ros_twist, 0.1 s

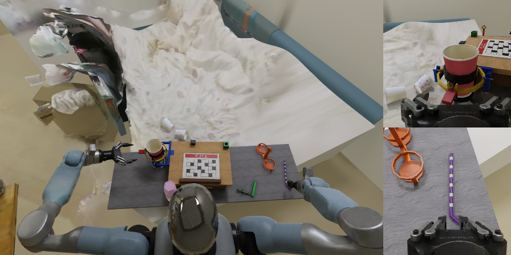R 274 -541 132, 37 -9 -93, -22 -98 1, 22. L 474 302 237, 29 -86 -42, -95 -30 -3, 95. Camera -92 0 1296, 56 -2 -83, -5 -100 -2

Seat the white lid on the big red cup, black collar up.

right_twist: {linear: {x: 0.000, y: 0.000, z: 0.000}, angular: {x: 0.00, y: 0.00, z: 0.00}}
right_gripper: {position: 0.022}
left_twist: {linear: {x: -0.049, y: -0.013, z: -0.194}, angular: {x: 0.01, y: 0.05, z: 0.62}}
left_gripper: {position: 0.092}
